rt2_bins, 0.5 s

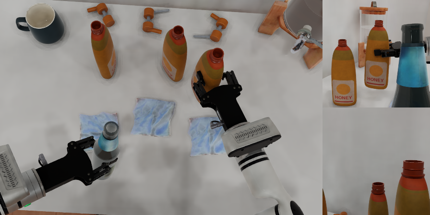R 414 -134 193, 93 32 -18, 32 -95 0, 41. L 249 93 183, 45 -82 -35, -86 -50 5, 40. Camera 150 -2 853, 28 -3 -96, -1 -100 3

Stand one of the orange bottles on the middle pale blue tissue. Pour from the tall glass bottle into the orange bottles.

0 93 209 115 130 126 161 255 149 132 126 158 152 130 255
